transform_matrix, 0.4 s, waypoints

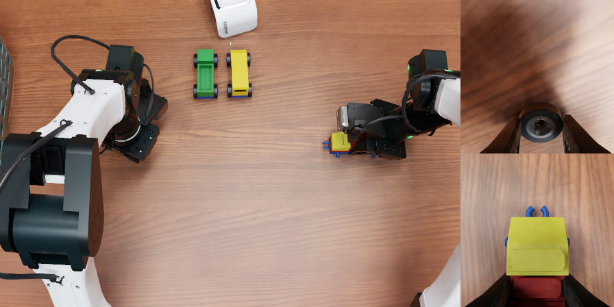R 352 -205 18, 3 50 -87, 100 -5 0, 31. L 351 212 17, -2 0 -100, -47 -88 1, 27. Camera 24 60 916, 33 -3 -94, -4 -100 2
right matrix: 0.038 0.999 0.025 0.352 0.867 -0.046 0.497 -0.205 0.497 0.003 -0.868 0.018; gripper: 0.031
left matrix: 0.882 -0.472 -0.015 0.351 -0.472 -0.882 0.002 0.212 -0.015 0.006 -1.000 0.017; gripper: 0.027

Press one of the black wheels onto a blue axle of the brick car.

right matrix: 0.027 1.000 0.013 0.352 0.869 -0.030 0.494 -0.200 0.494 -0.002 -0.869 0.042; gripper: 0.000
left matrix: 0.883 -0.469 -0.013 0.351 -0.469 -0.883 -0.003 0.212 -0.010 0.009 -1.000 0.017; gripper: 0.024
